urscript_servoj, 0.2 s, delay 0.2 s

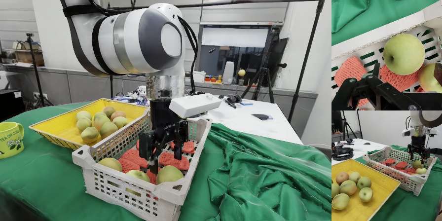R joints -23 14 2 -146 -21 154 -73, 401 -175 94, -11 -13 -99, -94 32 6, 81. Camera 93 -297 357, 86 38 -34, 42 -91 5
servoj([-0.4072, 0.2433, 0.0270, -2.5431, -0.3694, 2.6965, -1.2794])
rq_move(19)

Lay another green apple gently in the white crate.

servoj([-0.3454, 0.1665, 0.1316, -2.5005, -0.2333, 2.5636, -1.2094])
rq_move(18)
